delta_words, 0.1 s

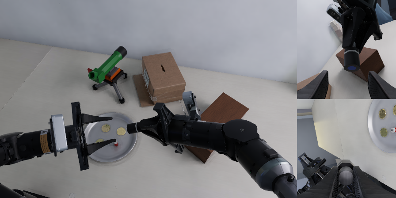R -6 446 250, -83 43 36, 37 90 -22, 18. L -100 448 241, 96 9 26, 18 49 -85, 48. Camera 688, 0 80 60, 100 0 0

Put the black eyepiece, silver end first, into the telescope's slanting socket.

R left 2 up 7 tipaway 1 ccw 1 tipleft 1 close 7 L right 0 open 1
